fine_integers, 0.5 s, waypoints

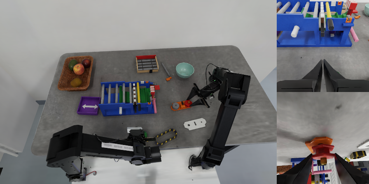R 332 -312 37, -14 71 -69, -99 -13 7, 41. L 165 19 107, 87 -2 -49, -2 -100 -1, 0. Camera -134 23 865, 57 -4 -82, -8 -100 -1
33243,-31166,3733,-18797,16903,8648,4132,16545,1941,10721,27043,-366,15853,0

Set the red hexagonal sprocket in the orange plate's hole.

33425,-31153,3777,-18750,16851,8618,0,16536,1937,10724,27046,-376,15845,0
